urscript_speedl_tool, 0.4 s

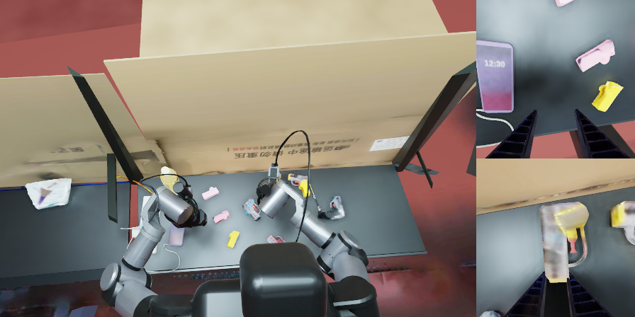R 134 1355 391, 2 91 42, 100 1 -6, 26. L -161 1265 233, 17 99 0, 98 -17 8, 49. Camera 1367, 0 93 37, 100 0 0

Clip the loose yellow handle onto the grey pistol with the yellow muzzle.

speedl(in_tool([-0.043, 0.022, -0.052, -0.12, 0.00, 0.27]), a=5) # right
rq_move(255) # right
speedl(in_tool([0.000, 0.000, 0.000, 0.00, 0.00, 0.00]), a=5) # left
rq_move(136) # left
